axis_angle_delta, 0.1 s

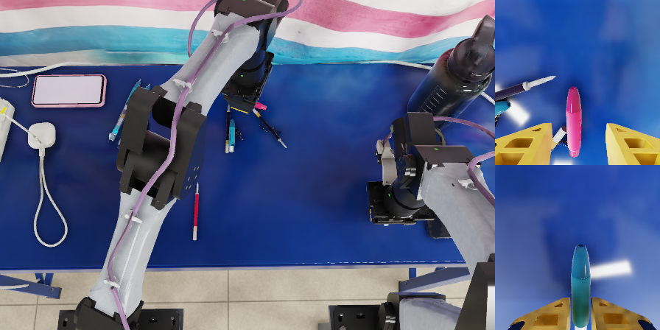R 194 -233 23, -1 0 -100, -1 -100 0, 10. L 430 9 28, 0 -1 -100, 93 -38 1, 33. Camera 1 25 847, 33 -2 -94, -2 -100 1

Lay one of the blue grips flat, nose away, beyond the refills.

right position: 0.3 0.0 -1.1; rotation: -0.06 -0.98 0.19 1.2; gripper: 0.0
left position: -0.2 0.1 -1.6; rotation: -0.26 0.96 0.07 0.4; gripper: 3.3
